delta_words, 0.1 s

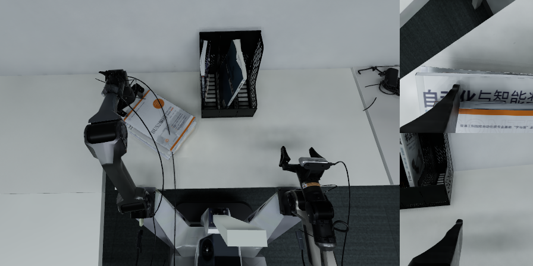R 352 745 194, 0 35 94, 100 7 -3, 100. L -315 823 429, -10 99 3, 51 2 86, 101. Camera 901, -1 94 34, 100 2 0

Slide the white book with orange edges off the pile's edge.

L right 8 down 1 near 3 tipnear 1 tipright 1
